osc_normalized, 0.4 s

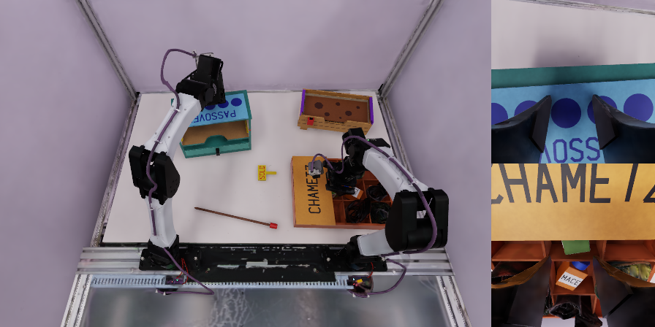R 237 -268 82, 0 30 -95, 100 -2 -1, 56. L 512 176 235, 75 8 -66, 13 -99 2, 53. Camera -159 29 954, 49 3 -87, 1 -100 -2

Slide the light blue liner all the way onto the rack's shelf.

[0.000, 0.000, 0.000, 0.000, 0.000, 0.000, -0.25, -0.006, -0.003, 0.011, -0.001, -0.002, 0.006, -0.19]
